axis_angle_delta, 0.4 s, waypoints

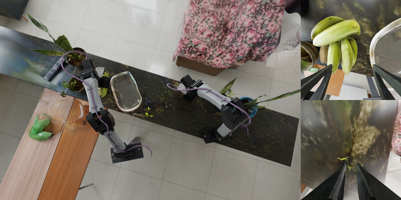R 285 -175 34, -5 -2 -100, 71 -71 -2, 21. L 462 386 114, 8 2 -100, -26 -97 -4, 89. Camera 145 124 1134, 15 -3 -99, -19 -98 0

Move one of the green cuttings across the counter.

right position: -3.3 1.5 0.1; rotation: 0.10 -0.13 0.99 12.1; gripper: 2.0
left position: -4.8 -5.4 0.8; rotation: -0.21 0.82 0.53 2.5; gripper: 5.4
